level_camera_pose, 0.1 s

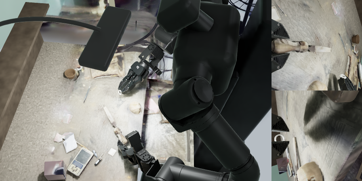R -55 1118 756, -66 55 -52, 52 -17 -84, 21. L -46 1151 507, -44 57 69, 84 0 54, 32. Camera 1174, 1 83 56, 100 -1 0
R486780439434555448552483416021 L489788377456557569584500554032

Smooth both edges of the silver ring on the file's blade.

R487784439431548446558491419000 L488788377456557569584500554000
